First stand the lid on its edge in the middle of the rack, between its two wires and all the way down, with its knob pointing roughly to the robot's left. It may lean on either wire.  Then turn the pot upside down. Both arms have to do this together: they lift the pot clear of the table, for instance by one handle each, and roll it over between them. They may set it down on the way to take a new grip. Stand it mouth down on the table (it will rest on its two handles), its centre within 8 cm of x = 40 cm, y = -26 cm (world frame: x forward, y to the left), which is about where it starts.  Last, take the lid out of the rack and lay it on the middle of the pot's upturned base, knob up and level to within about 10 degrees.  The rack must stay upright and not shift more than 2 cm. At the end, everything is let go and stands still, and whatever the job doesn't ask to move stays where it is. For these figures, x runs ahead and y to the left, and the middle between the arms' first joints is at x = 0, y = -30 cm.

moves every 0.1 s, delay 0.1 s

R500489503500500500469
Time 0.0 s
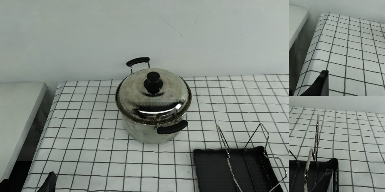C548 R586607293507533594599491495101 L435608292499529596598484506100

R501478505500500500469
R499457513501499501482
R497443520503498502500
R487442531503493502500
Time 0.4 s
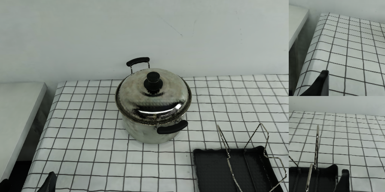C548 R586600294507534594600492495071 L435608292499529596598484506100

R478447540503489502500
R471464540502487502500
R468477537501487503500
R467486534501487503500
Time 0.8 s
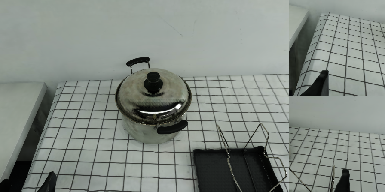C548 R579585306495534594600495507071 L435608292499529596598484506100

R477490524501492502500
R476492523502492501500
R471494525501491502500
R465495528501489501500
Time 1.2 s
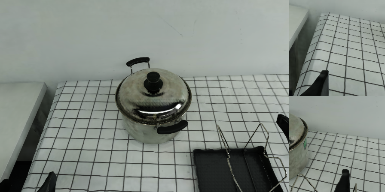C548 R571584313484535592598498518071 L435608292499529596598484506100

R474495521502492501500
R473496521502493501500
R469497522502492501500
R463498526502490501500
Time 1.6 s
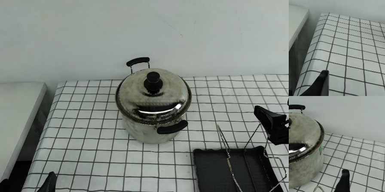C548 R562584320474536590596500528071 L435608292499529596598484506100

R472497519503493501500
R471498519503494501500
R468500520502493501500
R462499524503492501500
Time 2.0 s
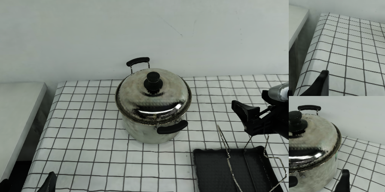C548 R552586326466536587593501536071 L435608292499529596598484506100

R472498518502494501500
R471498517503494501500
R466500518503494501500
R460502521503492501500
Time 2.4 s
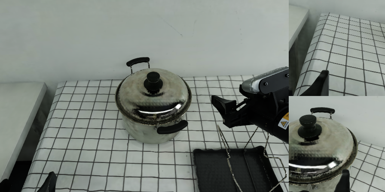C548 R542588332460536584590501543070 L435608292499529596598484506100

R471500516503495501500
R471500516503495501500
R466502517503494501500
R462503519503493501500
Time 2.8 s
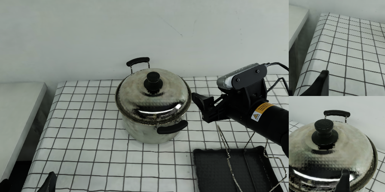C548 R532590337454535582588502548070 L435608292499529596598484506100

R470501515503495501500
R474500512503496501500
R476500511503496501500
R478500510503496501500
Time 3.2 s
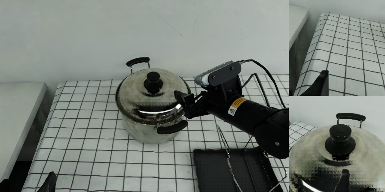C548 R523592342450534579585502553070 L435608292499529596598484506100

R481500509503497501500
R483499508503497501500
R485498507503498501500
R487497506502498501500
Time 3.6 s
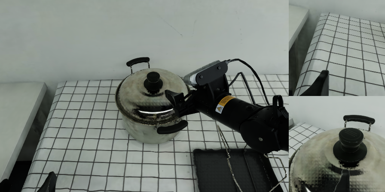C548 R518594344448533578583502555070 L435608292499529596598484506100

R488497505502498501500
R489498505502498501500
R488499505502498501500
R491498504502498501500
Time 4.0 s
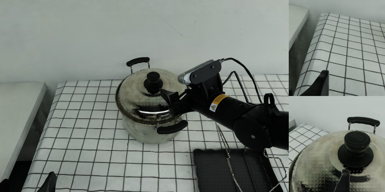C548 R515594345446533578583502556070 L435608292499529596598484506100

R493497503502499501500
R495496502
R496496502
R496496502
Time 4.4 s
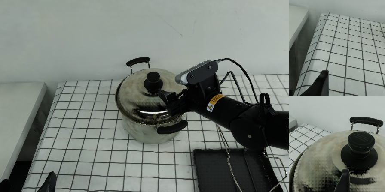C548 R514594345446533577582502557070 L435608292499529596598484506100

R496496502
R497497502
R499498501
hold
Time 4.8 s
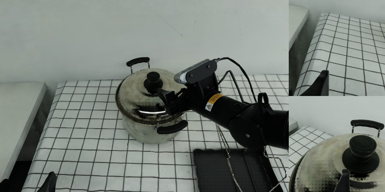C548 R513594346445532578582502557070 L435608292499529596598484506100

hold
hold
R488499509501499500500
R476498518500498500500
R474498519
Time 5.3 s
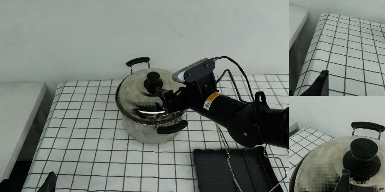C548 R511593348445530578582501558070 L435608292499529596598484506100

R475504522499498499500
R477511524
R482513520
R488511513
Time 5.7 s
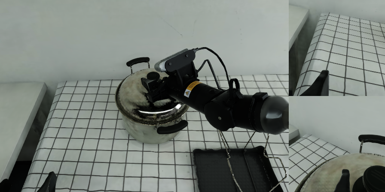C548 R502593356443529577581501559070 L435608292499529596598484506100

R494507506
R498504502
R499503499
R500503499
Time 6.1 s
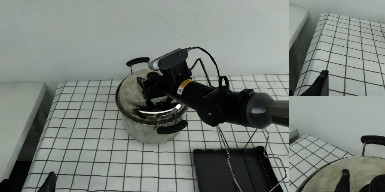C548 R500595359443530577581502559070 L435608292499529596598484506100

R500503498499499499460
R501503498499500499460
R501497498499500499460
R501491498499500500463
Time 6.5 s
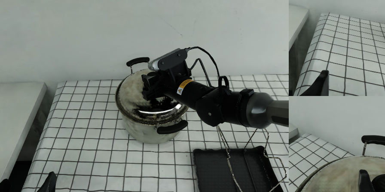C548 R500595359443530577580501559036 L435608292499529596598484506100

R502473498499500499466
R503455498499500499466
R514445489501499493466
R524438481504497489490
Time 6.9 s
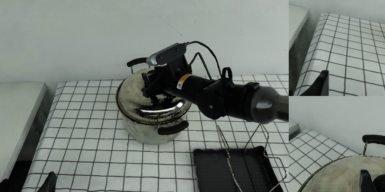C548 R500592358444537574580500560035 L435608292499529596598484506100

R530445476505496485490
R533456476505496484490
R529467481505497487490
R529472481505496486490
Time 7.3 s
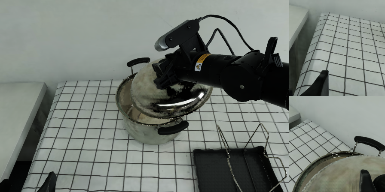C548 R508578350447545572575487564035 L435608292499529596598484506100

R531473479505496485490
R528476481505496487490
R530476479505496487490
R532477478505495486490
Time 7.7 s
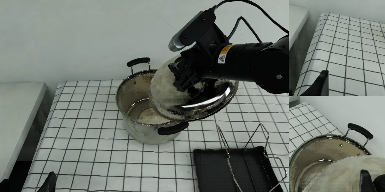C548 R516573343451552570569474568035 L435608292499529596598484506100

R529481480504496488490
R531483478504495486490
R533485476503495485490
R528487479503496487490
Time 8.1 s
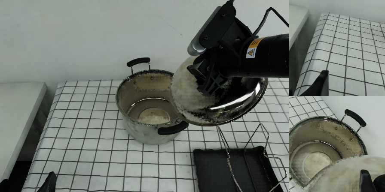C548 R526569336456558568559462571035 L435608292499529596598484506100

R530490478503495486490
R533492476503494484490
R528493481503495487490
R529495479503495486490
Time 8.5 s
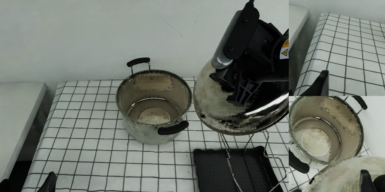C548 R535567328461565565547453575035 L435608292499529596598484506100

R532498477503495484490
R527498481502496487490
R526501481501495486490
R525503482501495487490
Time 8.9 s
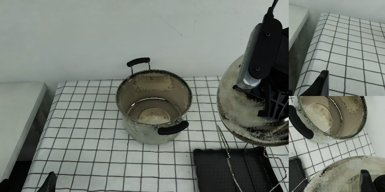C548 R543568321468571563535447577035 L435608292499529596598484506100

R524504482501495487490
R518501488502497491490
R515501490502497493490
R513501491502497494490
